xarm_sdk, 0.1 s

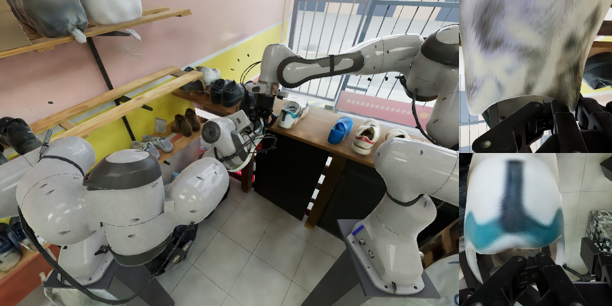R 426 -110 163, -24 14 -96, -57 -82 3, 40. L 470 -27 163, 82 -28 -50, 36 93 9, 13. Camera -331 -22 720, 74 5 -67, 3 -100 -4
right.set_servo_cartesian([425.6, -110.5, 163.5, 178.5, 15.7, -35.4])
right.set_gripper_position(386)
left.set_servo_cartesian([469.6, -26.7, 162.8, 170.2, 59.8, 150.0])
left.set_gripper_position(120)

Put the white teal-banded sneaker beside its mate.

right.set_servo_cartesian([425.1, -101.5, 148.8, 179.4, 16.4, -35.5])
right.set_gripper_position(388)
left.set_servo_cartesian([469.5, -26.8, 162.9, 170.0, 59.8, 149.9])
left.set_gripper_position(3)
